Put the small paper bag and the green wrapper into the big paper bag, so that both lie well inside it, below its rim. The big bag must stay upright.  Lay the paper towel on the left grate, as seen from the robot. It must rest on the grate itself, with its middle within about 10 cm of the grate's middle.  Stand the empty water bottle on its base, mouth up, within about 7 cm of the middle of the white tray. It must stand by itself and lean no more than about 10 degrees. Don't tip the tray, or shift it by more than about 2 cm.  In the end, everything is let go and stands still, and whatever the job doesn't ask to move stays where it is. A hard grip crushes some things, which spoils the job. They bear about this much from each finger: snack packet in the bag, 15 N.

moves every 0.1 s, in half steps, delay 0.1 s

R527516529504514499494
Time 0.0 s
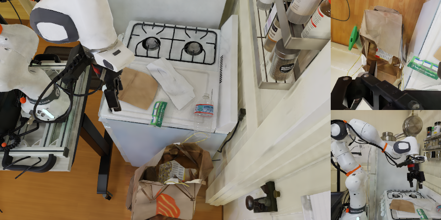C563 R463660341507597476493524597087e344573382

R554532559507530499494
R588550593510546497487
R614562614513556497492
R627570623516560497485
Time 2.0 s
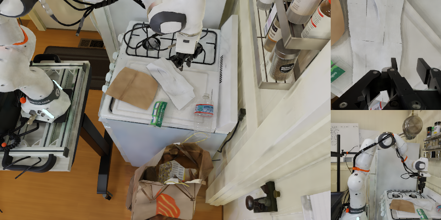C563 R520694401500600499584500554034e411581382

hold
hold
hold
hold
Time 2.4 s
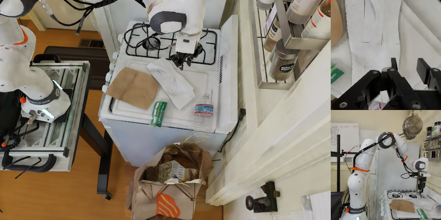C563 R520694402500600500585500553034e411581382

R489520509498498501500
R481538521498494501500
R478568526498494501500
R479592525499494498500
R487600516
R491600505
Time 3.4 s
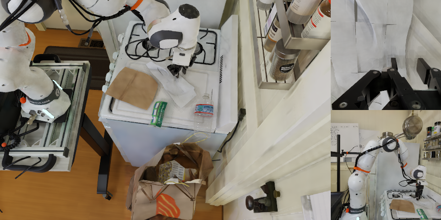C563 R516715406498600502584501555034e419586383

R500526494493496495500
R500532494493496495500
R499532496495496497466
R499532496495496497466
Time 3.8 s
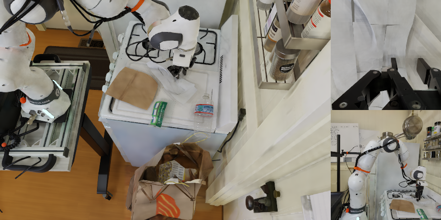C563 R517716406499600502584500555033e419587383

R497530497495496497468
R497530500497496497478
R494530500496496498487
R490530498496496498491
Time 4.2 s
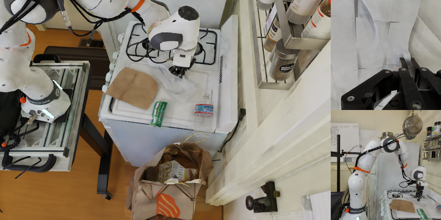C563 R518716406500600502584499555009e420587383

R492528496496496498491
R492528496496496498491
R492528496
R492528496
R492496496
R492466496
R492426496
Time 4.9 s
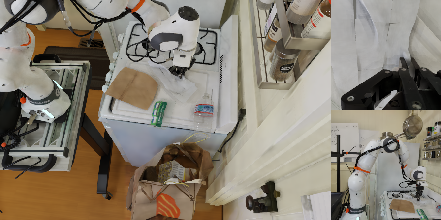C563 R518716406500600502584499555009e419586383

R490388498
R486360514496490501491
R481346534497484500491
R473376583498464501491
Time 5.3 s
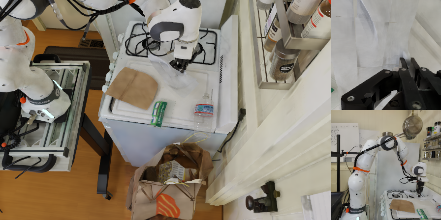C563 R519703406501600500583500556009e414583384

R467412619498448501491
R464458650500436503491
R464490663500430503491
R469504662497426503491
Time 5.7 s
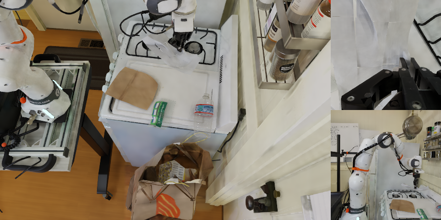C563 R515689425501600501569499573009e409580387

R476510658497424503491
R487518652496428501491
R494524646494432500491
R503546631494444500491
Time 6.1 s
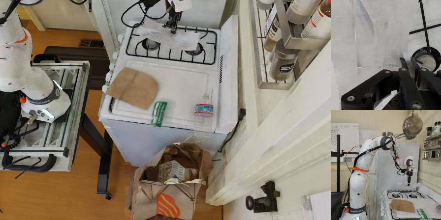C563 R509690451500600502540498592009e411582394

R510564617494454500491
R518584597496468501491
R526598580497478500491
R532600567497486497491
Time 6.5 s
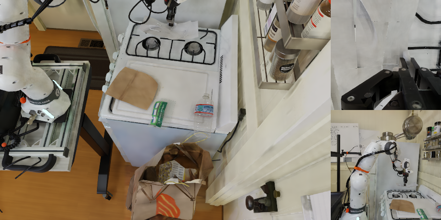C563 R507699469499600501521499598009e419590400

R534596560499490496491
R533582548498494494491
R529568538498496494491
R526542525496496493525
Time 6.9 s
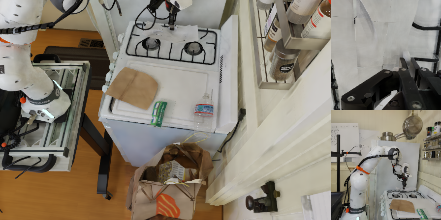C563 R508713478497600501517499599009e426599406

R523520512496498493525
R522504505496498493524
R518498500496498493516
R517496499496498493507
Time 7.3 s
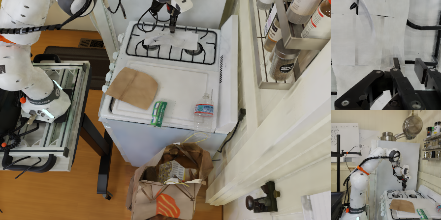C563 R510718480497600501517499599031e429603408

R513500497496498493500
R510502499496498495500
R506502500
R504502502
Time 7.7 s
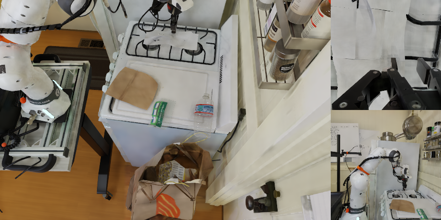C563 R511717480499600500516500599034e429603408

hold
hold
hold
hold
